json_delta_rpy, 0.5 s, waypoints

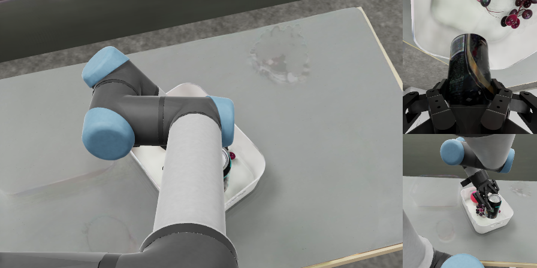R 272 -192 165, -58 -41 -71, 57 -82 0, 62. Camera -56 24 1050, 40 -23 -89, -50 -87 0

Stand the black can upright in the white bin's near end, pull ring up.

{"arm": {"position": {"x": -3.1, "y": 0.3, "z": -39.6}, "rotation": {"roll": 0.2, "pitch": 0.2, "yaw": -0.1}, "grip": 0.26}}
